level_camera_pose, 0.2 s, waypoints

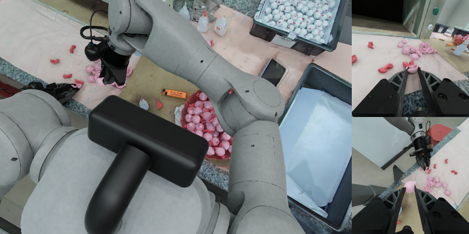R -210 699 290, -47 85 -23, -32 8 94, 25. L -361 863 329, 74 41 54, 65 -23 -72, 24. Camera 875, 0 97 25, 100 0 0
R448675323453585477468508594025 L410716332574541554565477428024

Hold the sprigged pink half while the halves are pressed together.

R448675323453585477467508594018 L411709332574541554565477428018
